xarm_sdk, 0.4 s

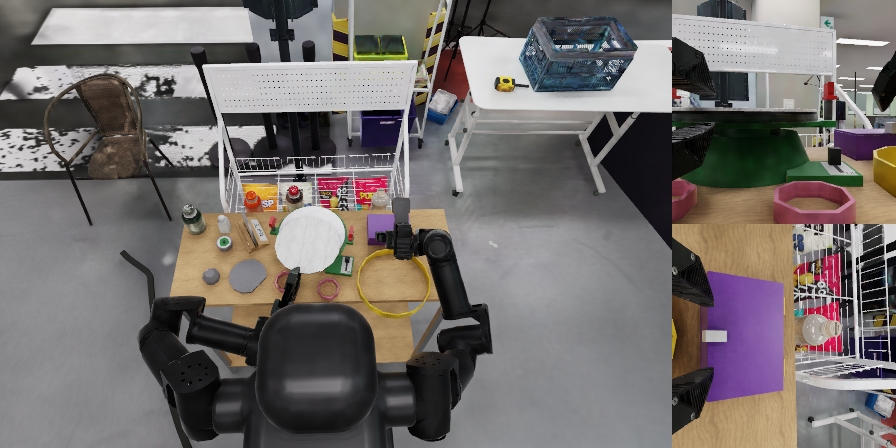R 571 -239 193, 61 -1 -79, -1 -100 1, 58. L 436 71 189, 96 -27 0, 0 0 -100, 26. Camera -147 -31 1361, 54 -1 -84, -2 -100 1
right.set_servo_cartesian([571.2, -239.4, 192.5, 179.3, -37.9, -0.2])
right.set_gripper_position(520)
left.set_servo_cartesian([435.8, 70.7, 189.1, -90.0, 0.2, -105.5])
left.set_gripper_position(232)

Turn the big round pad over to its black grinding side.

right.set_servo_cartesian([571.2, -239.6, 192.4, 179.3, -37.9, -0.1])
right.set_gripper_position(511)
left.set_servo_cartesian([448.3, 66.6, 190.1, -89.8, 0.0, -105.5])
left.set_gripper_position(227)
